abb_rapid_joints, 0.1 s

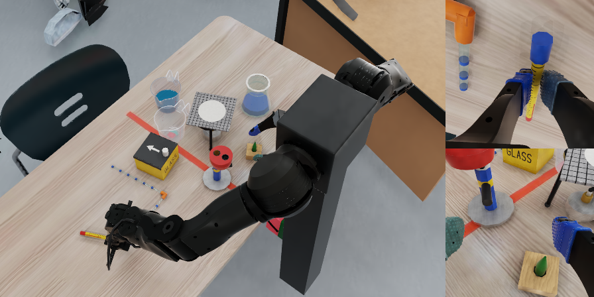R joints 3 54 -65 86 33 -1 36, 215 -111 98, 67 66 -34, 71 -71 0, 77. L joints -48 -46 74 41 80 -12 -37, 336 309 32, 30 2 -95, -42 90 -12, 9. Camera -186 544 1206, 35 -44 -83, -78 -63 1
T_ROB_R: MoveAbsJ [2.6,54.2,-65.3,85.8,33.2,-0.9,35.7], vmax, fine, tool0;
T_ROB_R: g_MoveTo 76.9;
T_ROB_L: MoveAbsJ [-48.5,-45.9,74.1,41.3,80.1,-12.0,-36.7], vmax, fine, tool0;
T_ROB_L: g_MoveTo 9.1;

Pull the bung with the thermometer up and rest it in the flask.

T_ROB_R: MoveAbsJ [3.1,55.9,-65.1,98.4,32.9,-5.2,26.1], vmax, fine, tool0;
T_ROB_R: g_MoveTo 77.6;
T_ROB_L: MoveAbsJ [-52.7,-51.1,73.7,47.8,77.3,-16.1,-46.4], vmax, fine, tool0;
T_ROB_L: g_MoveTo 0.0;
